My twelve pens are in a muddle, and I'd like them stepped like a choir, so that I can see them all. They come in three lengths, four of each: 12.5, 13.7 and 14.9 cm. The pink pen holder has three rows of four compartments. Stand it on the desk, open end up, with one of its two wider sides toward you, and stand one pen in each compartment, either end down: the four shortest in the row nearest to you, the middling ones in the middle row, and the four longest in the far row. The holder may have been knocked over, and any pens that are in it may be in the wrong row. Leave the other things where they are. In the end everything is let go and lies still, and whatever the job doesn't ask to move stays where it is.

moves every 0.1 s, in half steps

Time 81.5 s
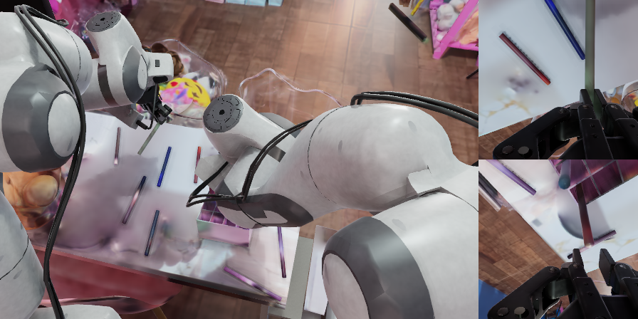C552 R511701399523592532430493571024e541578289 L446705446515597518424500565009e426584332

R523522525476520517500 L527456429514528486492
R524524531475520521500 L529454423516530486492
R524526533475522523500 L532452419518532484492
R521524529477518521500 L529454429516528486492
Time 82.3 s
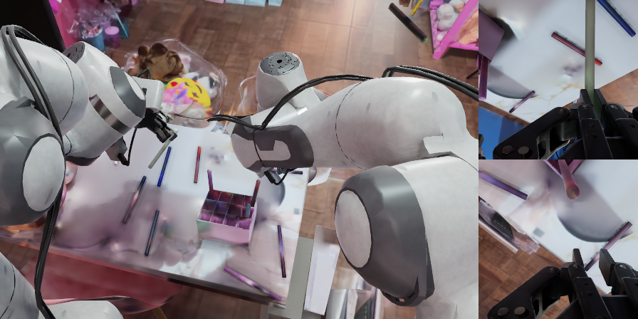C552 R521707410505599509453494588024e547585303 L457698425539589526446499584009e429576312

R518530534479520528500 L550446421515536480492
R513526528481518526500 L549446431515534480492
R514530532482520530500 L553444426515536478492
R514532534484522532500 L558442422515538476492
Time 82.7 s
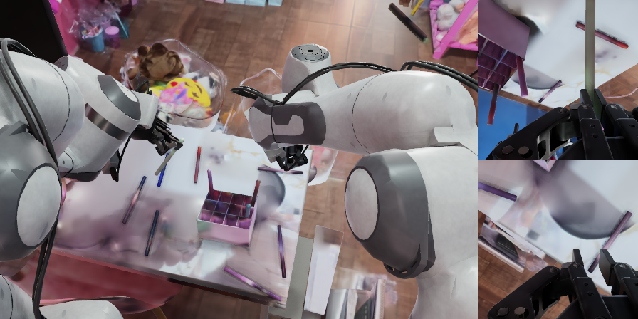C552 R526711415494600503465495594024e552589310 L462694415550583524459498591009e431574303

R509526527487518529500 L552448436513532477492
R512530532486520533500 L556448432511536473492
R512532538483522538500 L561450427512540467492
R513536542483526542500 L566452421510544463492
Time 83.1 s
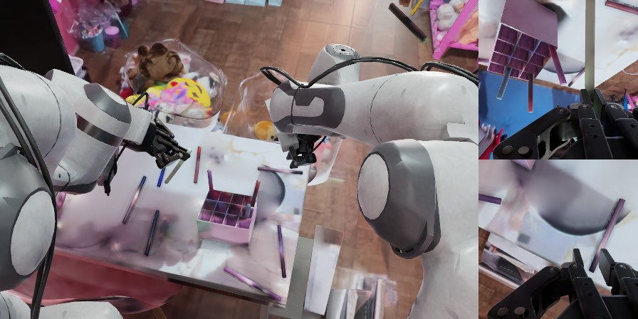C552 R530716419482598500477495597024e556594315 L467692407560578520472497596009e431573297

R515540544484528546500 L566456421509546459492
R509546541488530549500 L566456421507548459492
R500548534490530549500 L567456425507548459492
R493546527495528546500 L565458431505544458492
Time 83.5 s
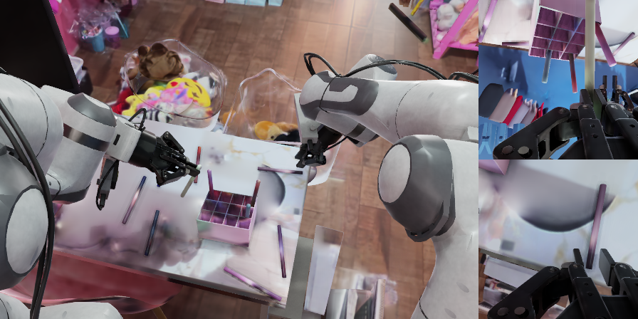C552 R536724426459591500497498600024e566603322 L475690392577564504496498600009e430573296

R485540522497524542500 L559462441505540462492
R481532520500518534500 L552466454504534466492
R480526516501514526500 L545468463504530470492
R480522514502510520500 L540470473503526474492
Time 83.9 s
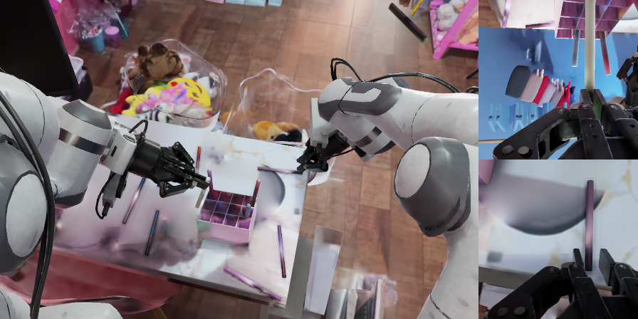C552 R537730428446584504508500600024e573609324 L480688384584554493511496599009e429573298

R480516512502506516500 L535468478503522476492
R481514510502504514500 L530468485502520480492
R483512510501504512500 L527468489502518482492
R483508508501502510500 L525468495502516484492
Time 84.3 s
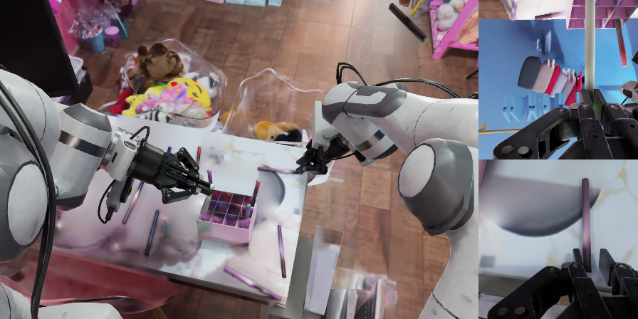C552 R537733429443582506512501599024e574612326 L483688380586549487518495598009e428574301

R485508508501500508500 L523468495502514484492
R483510506503500508500 L523468495500516484492
R483510506503500508500 L521468496500514484492
R483508504503500506500 L518468502502512486492
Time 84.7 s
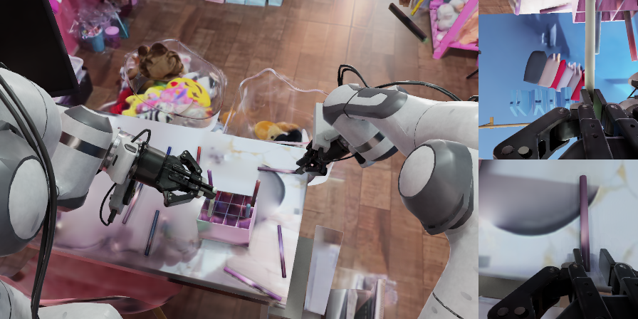C552 R537735429442581507513501599024e575614326 L484688378588546484521494598009e428574302

R483504504501498506500 L515470506501510490492
R484498502501498506500 L513468508501510490492
R484496502501498506500 L513468510501510490492
R484496502501498506500 L513468510501508492492
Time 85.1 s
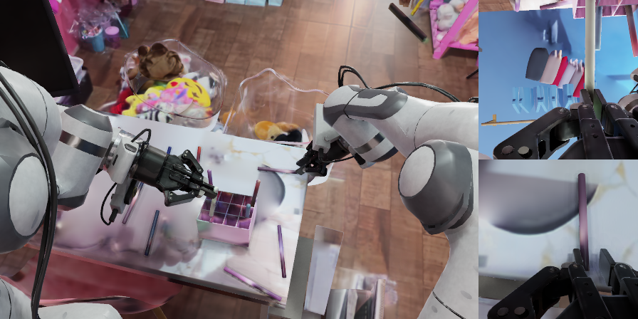C552 R537735430442581507513501599024e575615327 L485687378588544483522493597009e428574303

R482496500501498506500 L509476507501508494492
R484496500 L506486503498506496492
R490498499 L502494498
R494500497
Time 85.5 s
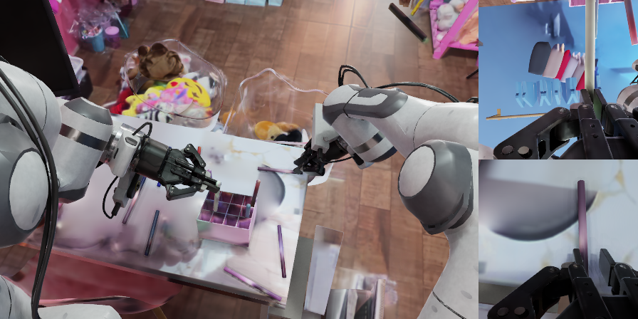C552 R536735430440580508513500599024e575615327 L486684379589541481525492597009e427574304

R496500498
hold
hold
hold
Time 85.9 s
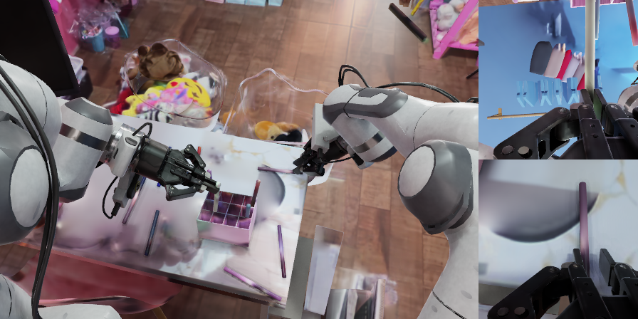C552 R535735430440579507512500599024e575615327 L486684379589541480525492596009e427574305

hold
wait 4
R502508498 L500506500
R500514498 L500514500500500498492
R498520500 L502528500498500496492
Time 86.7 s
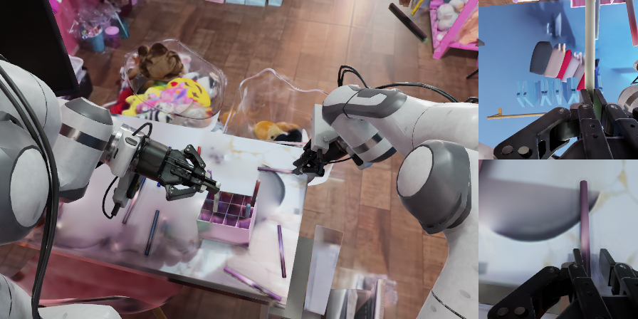C552 R535736429440579507512501599024e575615327 L486685379589541480525493597009e427574306

R498522500 L502542500499500494492
R500522502 L502550500499500494492
R500518504 L502552504501498494492
R501514506 L503552510
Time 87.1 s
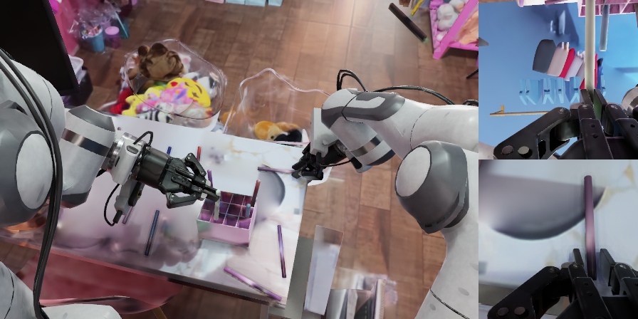C552 R535738429439579506512502599024e575617328 L486690377589539478526495596009e426575310

R501512506 L502552514504496497492
R501512506502500498495 L502560520504496498492
R502512504502500498495 L503570523504496498492
R502512504502500498478 L499590522506496501492
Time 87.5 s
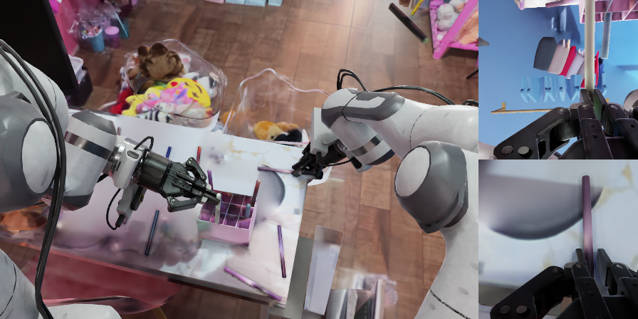C552 R535738429439579506512501599017e575617328 L487693377590536477527495596009e426577316

R502512502502500498481 L498614520506494503492
R502510502502500498485 L494628519505494505492
R502510500502500498492 L500612514
R502510500502500498492 L506576517
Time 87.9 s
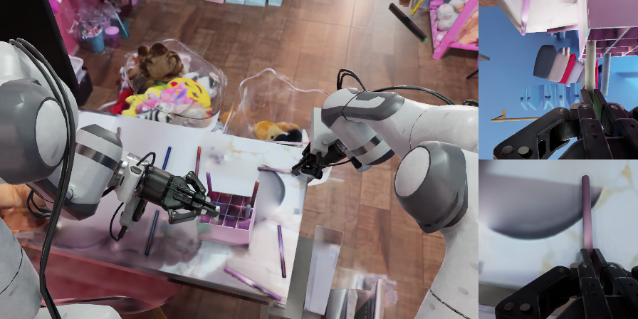C552 R535738430439579506511501599009e575617328 L485706377590538477527495596009e425581326

R502510500502502498492 L508548521504496498492
R500502500500500496492 L506528521506496501492
R500494500 L506518519506494501492
R498476496499494490492 L506514517506494501515
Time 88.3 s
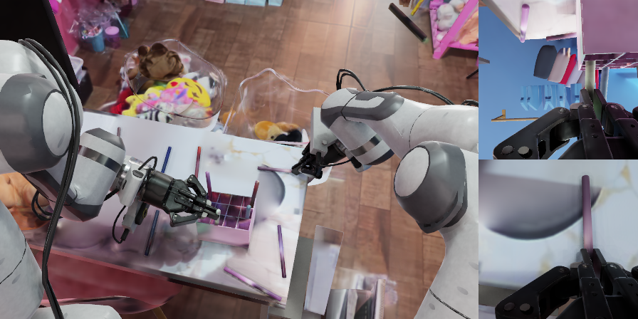C552 R535738430440579507511500599009e574617328 L485710378590537477527495596009e424583330

R499456494500486486492 L506514515506494501515
R499436490499478476492 L500508514506494501514
R498418486498470469492 L496504516506494501505
R496406479496468465492 L484490516506496503500
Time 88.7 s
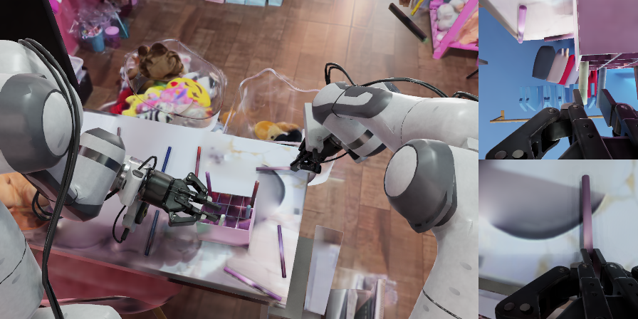C552 R533734431447585502500497600009e570614328 L485710379590537478526494596024e424583330

R497400475494466463492 L472478519505498505500
R494400469497466461492 L457474525508502515500
R492402465497468461492 L447472526509506523500
R489402458499468462492 L442480531512510536500
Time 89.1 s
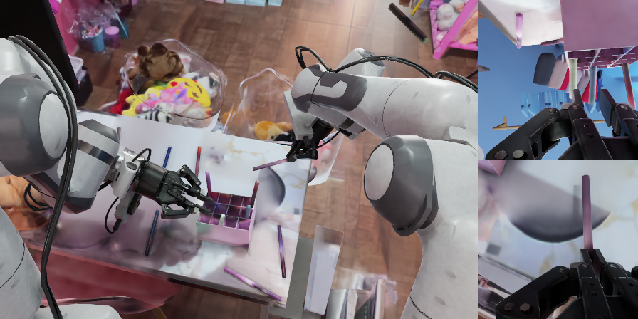C552 R530723429462592495480497598009e562607326 L480708383587543478528491595024e424581327

R487404454501468462492 L441488537513512546500
R486404448503468460492 L443496539516514552500
R487406442505468460492 L445502542516516554500
R484408436505470460492 L442506545518516554505
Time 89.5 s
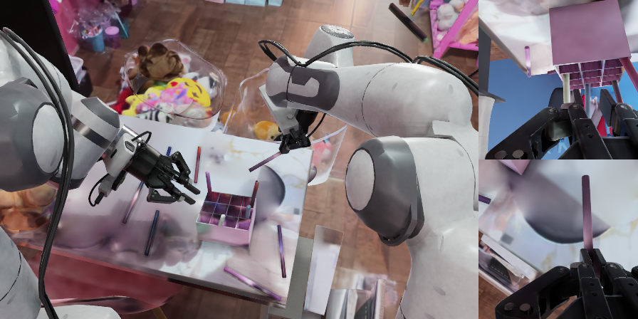C552 R524711426479598494462498592009e554599321 L471707389573564475539492592024e425579322

R484412434507470461492 L438510551520514553505
R480418429510470463492 L431514556522514551506
R479426427512470463492 L426516560524514549500
R493446437509480473492 L449512542516510536500
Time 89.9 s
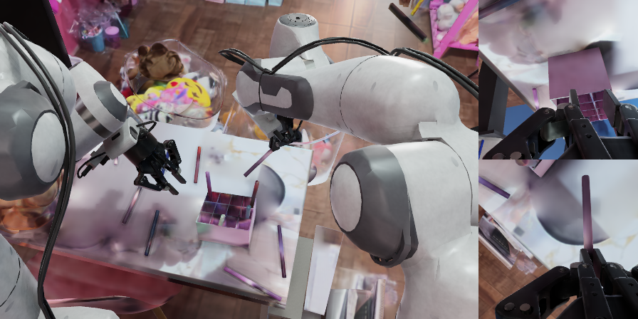C552 R517702420495600497446500584009e548592314 L461710397552582478549492587031e426578319

R489452438513480473492 L448512544518508534500
R485454440519478472492 L442514549520510539500
R494464449515484478492 L453512537515508530500
R483460442517482476492 L449510542516508532500
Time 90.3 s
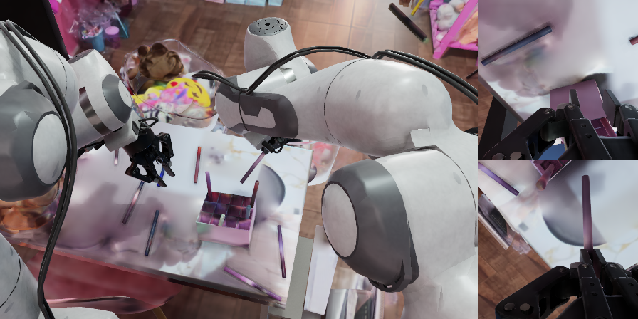C552 R512698415505600504436500577009e544587307 L453711403537591484555493583031e427578319

R477454439519478474492 L442514549520510537500
R488460448517484478492 L453512541517508530500
R481456443519480478492 L450516546518508532500
R477454441521478476492 L441520553522510535500
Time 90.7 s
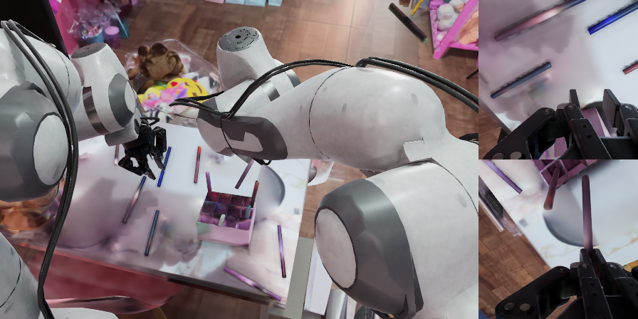C552 R507694410513598513427500568009e541583300 L446712410521597491561494579031e427578320

R490462450519484480492 L451520540517508528500
R482458446519480478492 L448524544521508529500
R479454443521476474492 L442528549524510531500
R471452440525472473492 L431532556530514536500
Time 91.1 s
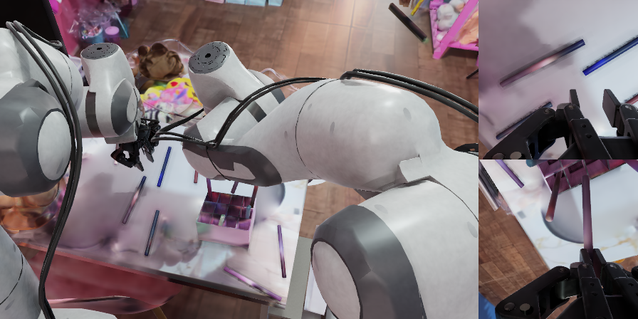C552 R502690406519596522420502560009e539580294 L439714417507600500566495575031e427579321

R464450433529470473492 L427534558534514538500
R466454433531470476492 L427536556534516538500
R470458434533470476492 L431536556536516537500
R475464439535470480492 L435536555536516535500
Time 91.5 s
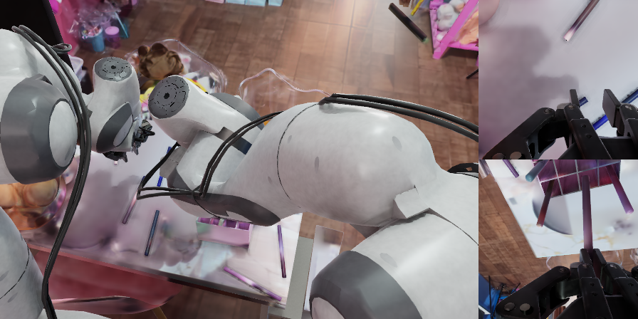C552 R491685398523589540410504543009e537577283 L425718428484596521574497567031e427581326

R479468443536470482492 L437536553534516532500
R480474445536468484492 L450534544533514528500
R495478457527480489492 L468528534524510521500
R495480457527480489492 L478526536524510519500
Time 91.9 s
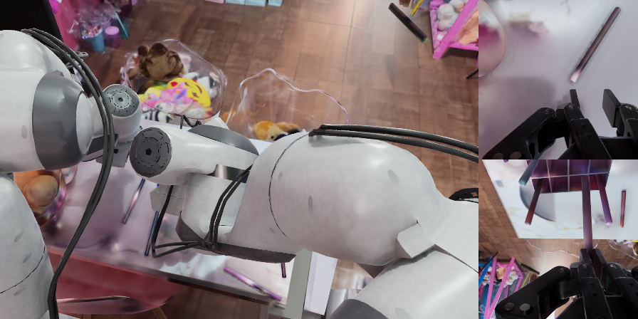C552 R485684392521580556404504529009e536575276 L417721433472588538579499561031e429584332

R504480470521486492492 L486522531518508514500e522526539
R494480467525482491492 L487524529522508517500e526526539
R501482472521488492492 L487522523521508513500
R492480467525482491492 L481526524526510517500
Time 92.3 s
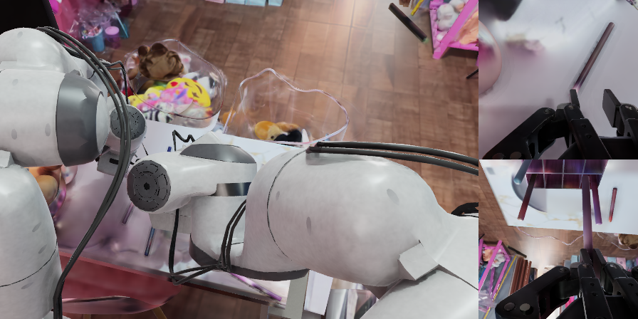C552 R482683389517574565402505520009e536575272 L415723436467581549582499557031e432587336

R486478462529478491492 L479532528532512522500
R482478462531476492492 L478534530534512522500
R490480465527480493492 L491532527528510517500
R496480469523484493492 L497534524521506513500
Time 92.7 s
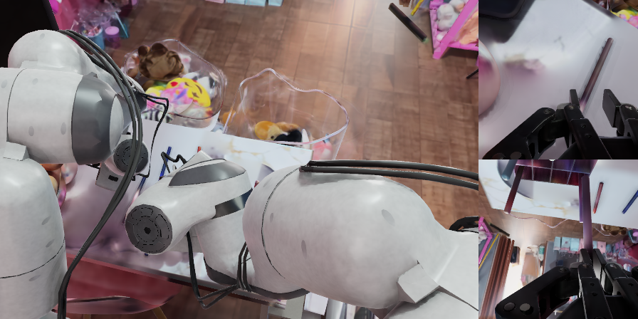C552 R477682385510566574401506508009e536574269 L411727439463569562586500551031e435590340

R499480474521488494492 L494530517515504508500
R501480478519488494492 L490528515511504507500
R500480480519490496492 L491526511509504505500
R504482482517492496492 L493524507507502505500
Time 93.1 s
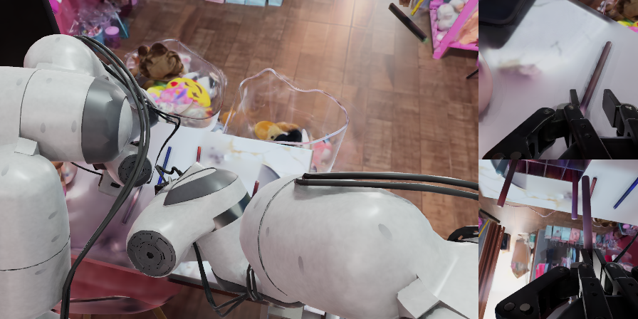C552 R474682383507561579400508502009e536574267 L411730441461563567587500550031e437592343

R506482485514494498492 L493524505506502503500
R506482485514494498492 L494526503
R508482487514494498492 L494524503
R510482487512496497492 L494520503
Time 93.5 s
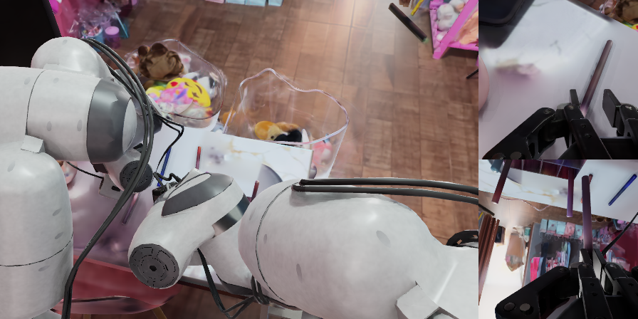C552 R473681382504559581400509499009e536574266 L411732442461562568587500549031e438594345

R513484490510498497492 L494516501
R513482491508500497492 L496512502
R515482494508500499492 L496512500
R515484494508500499492 L494510499
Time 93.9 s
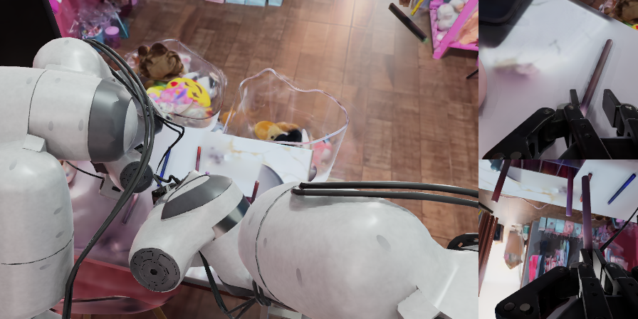C552 R473681382504558582400509498009e536574265 L410733442461562569587500549031e438594345

R515486494508500499492 L494510499
R513490495 L496508500
R510494499 L498504500
R508496503
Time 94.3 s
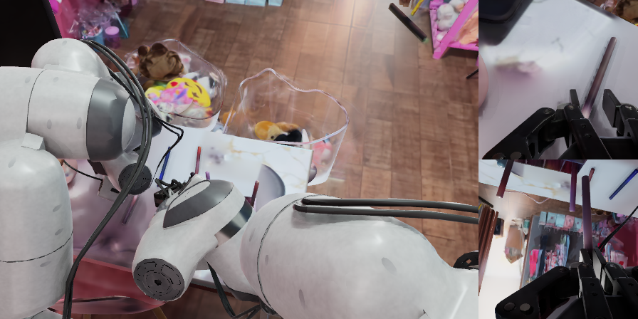C552 R474679380504555584400509498009e536574262 L410734442461562568587500549031e437595346

R503500504
R500502504
R498504504
R496504503
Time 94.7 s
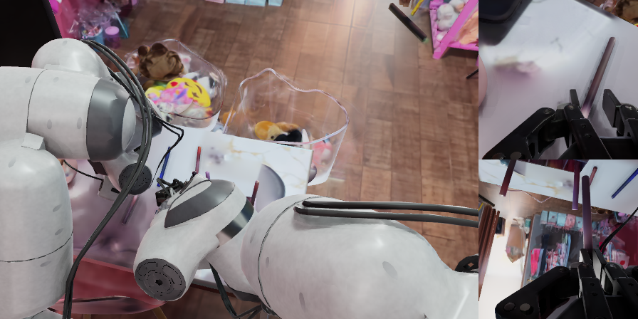C552 R475679380504555584400509499009e536574261 L410734442461562569587500549031e437595346

R496504503
R496504503
R496504503
R496504503
R496502503
R496502503
R496500503
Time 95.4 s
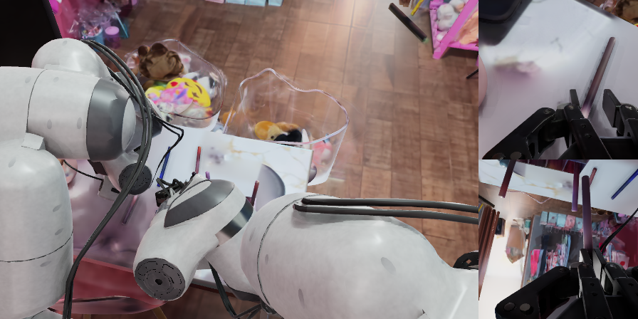C552 R475679381504555583400509499009e536574262 L410734442461562569587500549031e437595346

hold
hold
hold
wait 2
R500510498 L500506498
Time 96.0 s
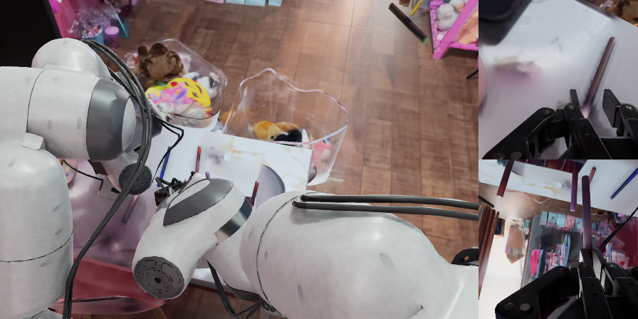C552 R474679381504555583400509498009e536574263 L410734442461562569587500549031e437595346

R500520496 L498514498
R500542496 L498520498
R501562494 L498524498
R503570494 L498526498
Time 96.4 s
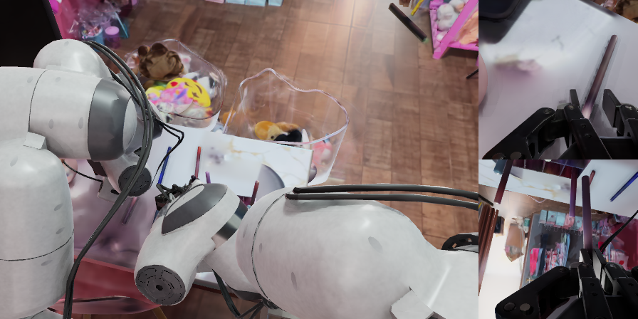C552 R474684381504554584400509498009e535574266 L409735441461562569587500549031e437596347

R503572494 L500526500
R503562494 L502522502
R502552496 L502518504
R500546498 L501514506
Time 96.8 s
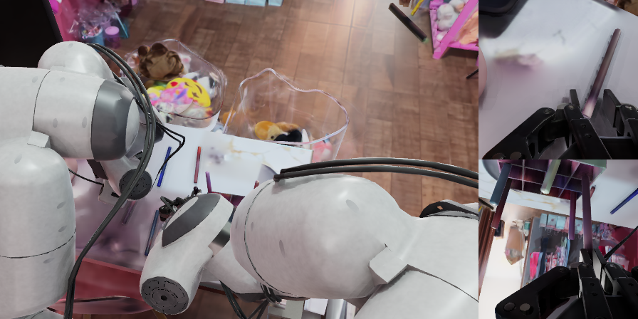C552 R475693380504554584400510498009e534575274 L409737441461562569587500549031e437597348

R500544498 L501512506
R500554500 L501510506500500500470
R500562500 L502510504500500500470
R502572500 L502510504500500500473
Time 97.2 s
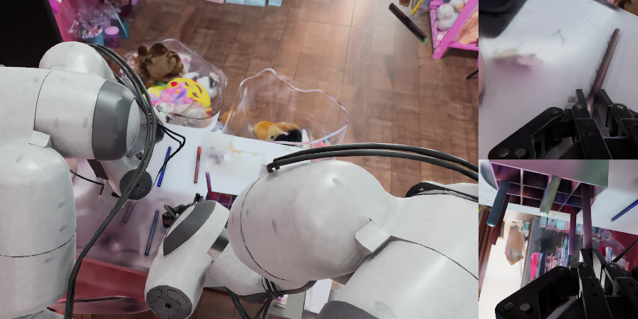C552 R475700381504554584400509499009e533577281 L409738441461561569587500549014e438597348

R500578500 L502508504500500500483
R498572500 L500506502500498500492
R496564500 L500506500498498500492
R496546500 L500506498498498500492
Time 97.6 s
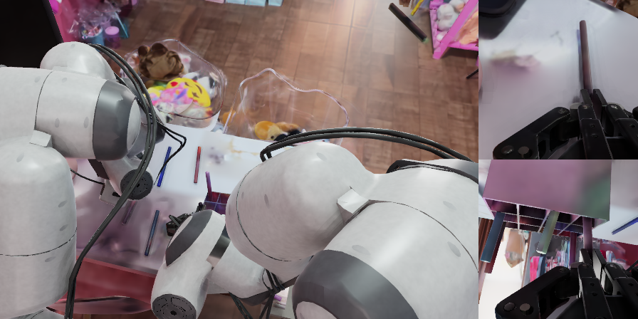C552 R476709381504554584400509499009e532580290 L410738442461561569587500549009e438597348

R496532498 L498506498
R496518498 L498498496
R498510496 L500490496496496498492
R500506496498500498515 L501470494491490495492
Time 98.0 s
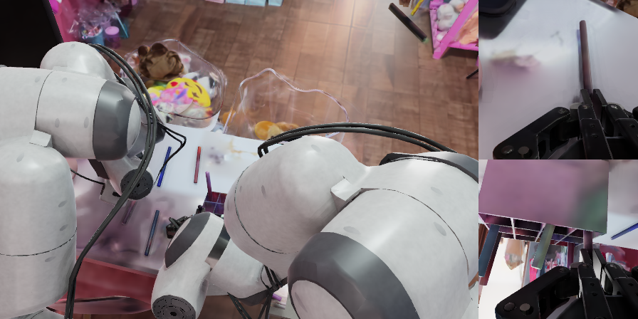C552 R475712381504555584400509499009e532581293 L409738442461561569587500550009e438597348

R501504494498500498515 L503450492485486490492
R501498490498500498514 L507434491479484487492
R502494486498500498506 L509420491477482487492
R505482478 L514414488478482485492
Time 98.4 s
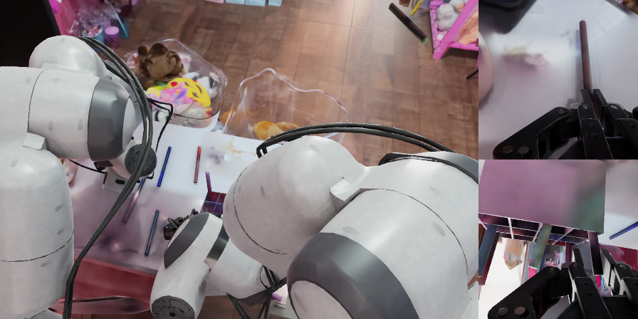C552 R474712381503555584400509498024e532581293 L409733442457569558580500560009e436594345

R508468471498504498500 L520416484478484485492
R514462463492510499500 L525420477478484483492
R519458456488516501500 L528424467476484481492
R528466455480524502500 L533424458476484481492
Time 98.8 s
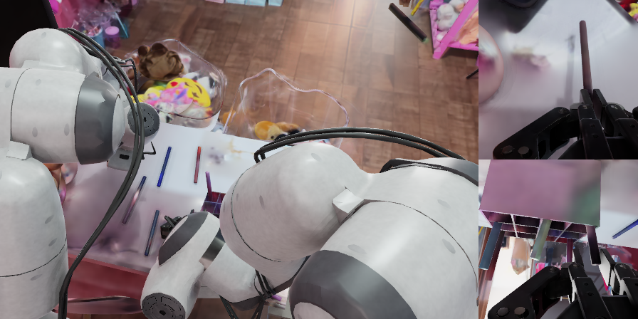C552 R475709378508558581400507505024e532579289 L411724442457578545572501569009e435589339

R533476458473530503500 L536422454476484479492
R535486460469534502500 L536420448478482479492
R535494464467536504500 L537420446478482479492
R532498468467538506500 L535420444478482479492
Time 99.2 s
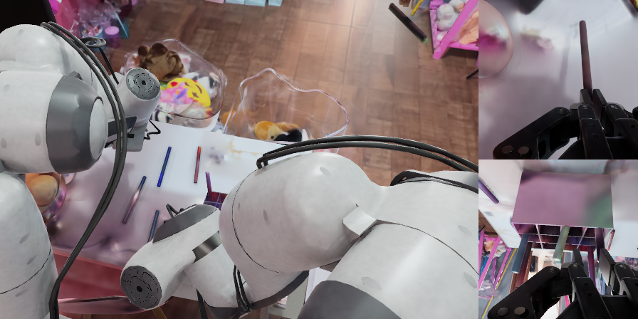C552 R479708374521569569403506523024e532578283 L416715439461587531563501577009e433584332

R530500471467538508500 L535420446478482479492
R530502471466538512500 L537424446480482480492
R535504474468540514500 L541428446481482478492
R540504473470540519500 L544434449483482476492
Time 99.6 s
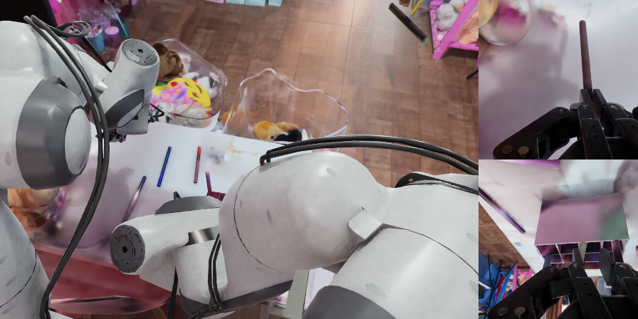C552 R483709369530580552410506543024e533577282 L422707433467593518553502585009e431580324

R542504473473540521500 L546436453485482476492
R542504471475540523500 L548442453485482474492
R542504469475540525500 L550446454487482474492
R544506467475540525500 L552448454487482472492
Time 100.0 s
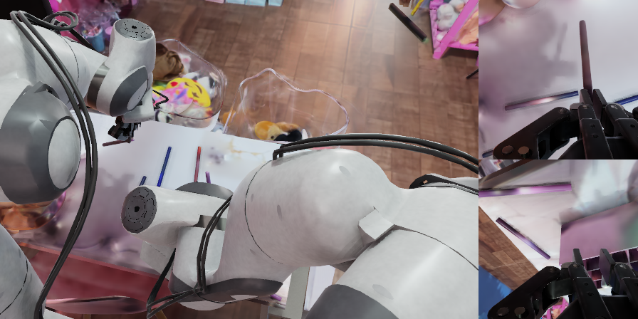C552 R488712365530590533422504562024e534577281 L429701427477597508543503590009e430578319

R544506465477540525500 L552450452489482473492
R544504465477540525500 L554450452489482471492
R544504465479540526500 L556450452489482471492
R544504467481540528500 L556450452489482471492
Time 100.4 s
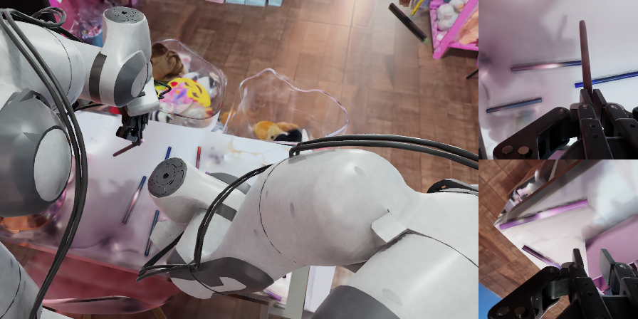C552 R493714360524596514438504578024e535576280 L437696421489599500532503595009e429577315

R544504467483540528500 L558450453489482471492
R544506469486540531500 L558450453491482471492
R544508469490540531500 L560450453491482471492
R544508469494540534500 L560450451491480471492
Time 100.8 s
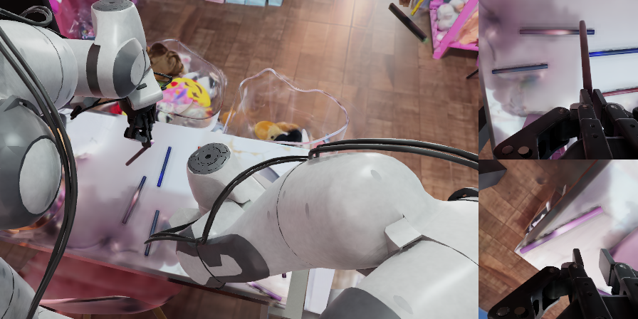C552 R498716356511599501456505589024e537575277 L444692415503600494522505597009e428575311

R546510469498542534500 L560452451491478471492
R548508469500542534500 L560456451493478471492
R550508472500542532500 L559460449495476471492
R550506472500542532500 L559466447496476469492
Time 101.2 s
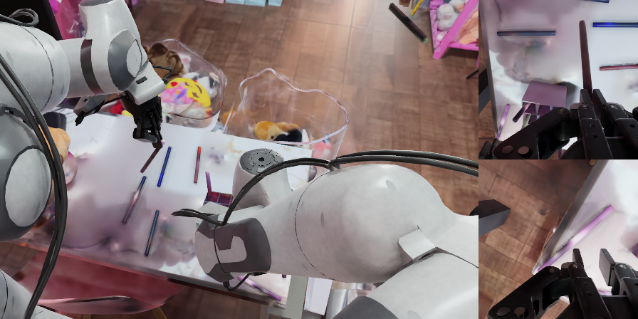C552 R503720351494600496476503597024e538575274 L452688411517598491513507599009e427575307

R548506471502542532500 L557470446498474469492
R544506471502542532500 L553472446500474470492
R542508471502542531500 L550474450500474470492
R537508474504544531500 L550476452504474468492
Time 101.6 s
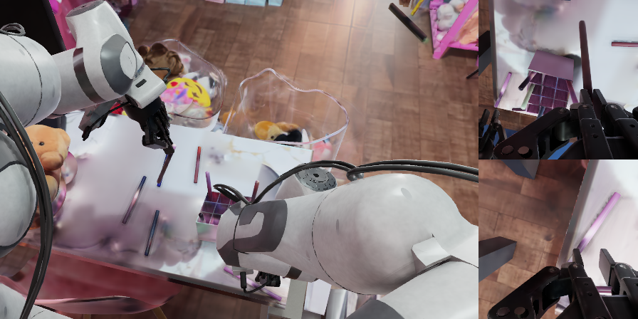C552 R508722348478597496496503600024e540574272 L459686405530595490504509600009e426574303

R535508478506544531500 L547478457506472468492
R530510481511544529500 L545482459506472468492
R526512487513544530500 L545482459506472468492
R524514489515544528500 L545482461508472471492
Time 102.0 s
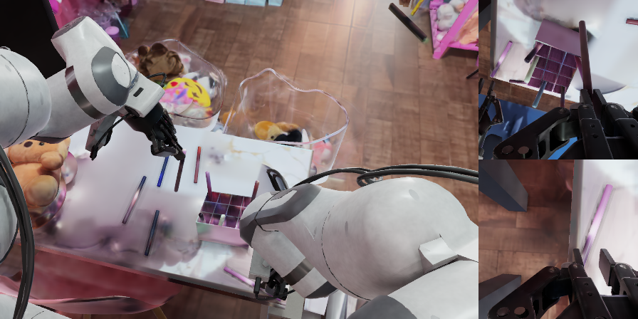C552 R511725345459591507522502598024e541574273 L466685400545589495491510599009e423573296

R523516491517544526500 L545482461508472471492
R525522493515542524500 L543480463508474471492
R525526493514540522500 L537480464507476473492
R521522494510528515500 L525482473509482479492
